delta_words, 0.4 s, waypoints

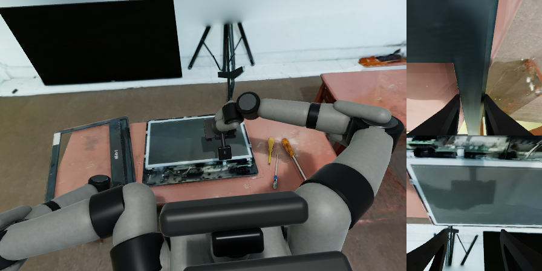R 34 668 540, -4 93 36, -99 0 -13, 55. L -443 874 373, -35 93 -9, 28 1 -96, 25. Camera 893, -2 78 63, 100 3 0

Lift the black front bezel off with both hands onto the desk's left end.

R right 0 tipaway 0 open 1 L near 1 tipaway 0 open 25
